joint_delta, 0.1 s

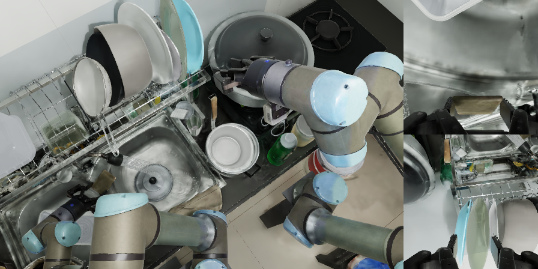R joints 108 -116 84 -108 -100 20, 365 -36 664, 77 8 -63, 2 99 15, 48. L joints -34 -120 -110 -74 47 135, 511 432 25, 34 -71 -61, 91 42 1, 64. Camera 75 230 1264, 29 -20 -93, -57 -82 0

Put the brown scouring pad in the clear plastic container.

R500500500500500500499 L551646397467525463460
